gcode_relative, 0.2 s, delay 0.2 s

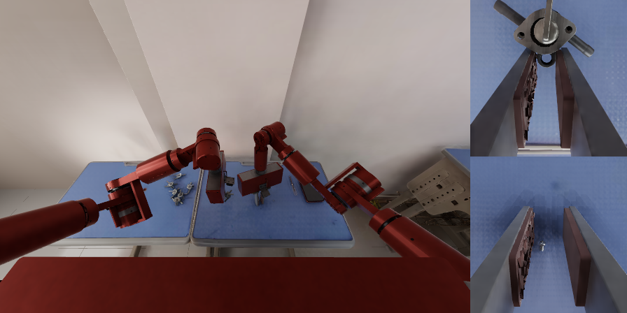R 417 -102 16, -20 -7 -98, -36 93 1, 17. L 421 47 66, 0 -8 -100, -100 1 0, 11. Base. Head 0 48. Camera 111 -2 637, 67 0 -74, 0 -100 0

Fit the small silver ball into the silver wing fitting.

T1 G91 G1 X2.5 Y-0.8 Z0.5 A0.0 B0.0 C0.0 S15.4
T2 G91 G1 X0.0 Y0.0 Z0.0 A0.0 B0.0 C0.0 S0.0
